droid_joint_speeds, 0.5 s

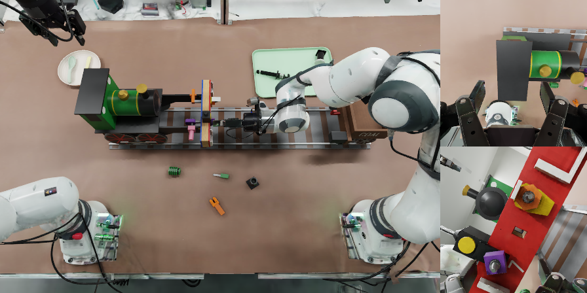R joints 29 36 14 -125 127 108 -108, 343 53 135, -2 100 -1, 47 0 -88, 76. L joints 18 -22 -24 -114 -8 95 -4, 444 451 457, 0 0 -100, 3 -100 0, 70. Camera -92 21 1039, 35 1 -94, 0 -100 -1

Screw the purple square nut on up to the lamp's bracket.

[0.00, 0.00, 0.00, 0.00, 0.01, 0.00, 0.01, 0.12, 0.00, 0.00, 0.00, 0.00, 0.00, 0.00, 0.00, 0.18]
